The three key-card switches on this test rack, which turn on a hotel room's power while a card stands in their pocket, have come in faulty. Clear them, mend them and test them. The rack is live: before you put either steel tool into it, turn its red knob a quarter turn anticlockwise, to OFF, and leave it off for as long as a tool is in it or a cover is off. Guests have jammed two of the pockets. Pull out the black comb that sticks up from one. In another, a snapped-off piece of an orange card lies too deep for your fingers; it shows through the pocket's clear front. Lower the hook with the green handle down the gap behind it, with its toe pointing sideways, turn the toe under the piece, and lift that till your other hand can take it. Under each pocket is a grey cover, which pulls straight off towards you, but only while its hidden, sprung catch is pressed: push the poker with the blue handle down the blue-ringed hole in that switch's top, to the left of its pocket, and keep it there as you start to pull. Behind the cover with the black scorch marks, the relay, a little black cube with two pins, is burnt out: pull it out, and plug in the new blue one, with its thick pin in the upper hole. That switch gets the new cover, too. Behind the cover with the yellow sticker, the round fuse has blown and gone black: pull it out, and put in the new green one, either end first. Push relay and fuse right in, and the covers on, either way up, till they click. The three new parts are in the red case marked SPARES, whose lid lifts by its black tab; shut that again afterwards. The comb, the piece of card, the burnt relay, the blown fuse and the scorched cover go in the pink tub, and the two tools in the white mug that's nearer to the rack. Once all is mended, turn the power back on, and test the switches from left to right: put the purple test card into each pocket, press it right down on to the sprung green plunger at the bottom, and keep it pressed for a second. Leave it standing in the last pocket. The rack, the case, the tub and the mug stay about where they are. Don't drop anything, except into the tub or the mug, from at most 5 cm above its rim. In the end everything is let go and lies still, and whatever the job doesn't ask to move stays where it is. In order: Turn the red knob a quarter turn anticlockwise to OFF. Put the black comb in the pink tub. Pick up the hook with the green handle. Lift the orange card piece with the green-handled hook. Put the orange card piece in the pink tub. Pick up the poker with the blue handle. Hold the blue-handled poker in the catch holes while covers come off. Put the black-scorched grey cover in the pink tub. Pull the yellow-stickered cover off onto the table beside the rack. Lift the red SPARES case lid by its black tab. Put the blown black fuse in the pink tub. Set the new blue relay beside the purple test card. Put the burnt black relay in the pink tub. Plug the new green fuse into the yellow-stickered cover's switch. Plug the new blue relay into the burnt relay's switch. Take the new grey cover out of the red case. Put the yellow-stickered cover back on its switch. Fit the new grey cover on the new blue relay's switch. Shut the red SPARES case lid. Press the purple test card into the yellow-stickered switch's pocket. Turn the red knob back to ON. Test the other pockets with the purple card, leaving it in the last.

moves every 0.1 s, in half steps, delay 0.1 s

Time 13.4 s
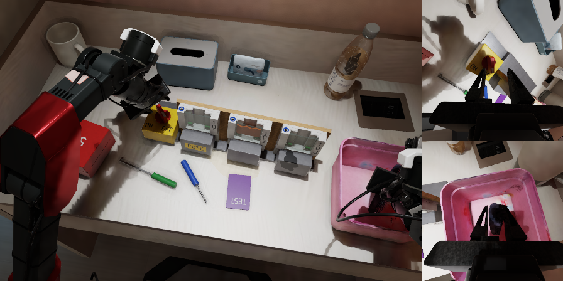C559 R594648315530570565591500458035 L472647361521589540582462542041

R498502502498500500505
R498504502
R498502502
R497504503
